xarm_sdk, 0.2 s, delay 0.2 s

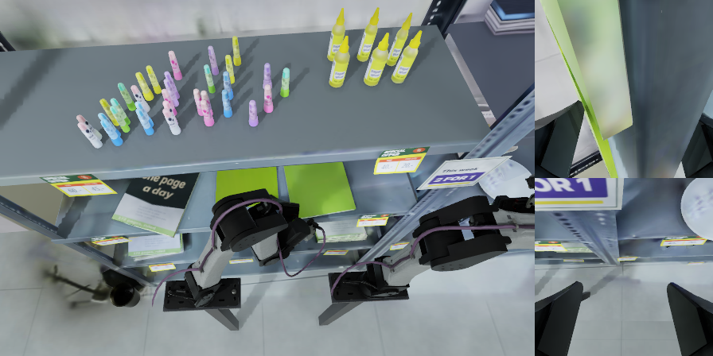R 109 -512 223, 83 -1 -56, 1 -100 3, 87. L 262 25 -22, 87 -12 -47, -47 6 -88, 87. Camera -171 49 931, 50 -1 -87, -5 -100 -1
right.set_servo_cartesian([108.8, -512.2, 223.4, 177.4, -55.7, 2.6])
right.set_gripper_position(850)
left.set_servo_cartesian([261.6, 25.3, -21.7, -118.4, -0.3, -97.4])
left.set_gripper_position(850)

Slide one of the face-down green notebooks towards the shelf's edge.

right.set_servo_cartesian([108.9, -512.1, 223.6, 177.4, -55.7, 2.5])
left.set_servo_cartesian([237.2, 36.1, -43.8, -122.3, 1.0, -96.4])
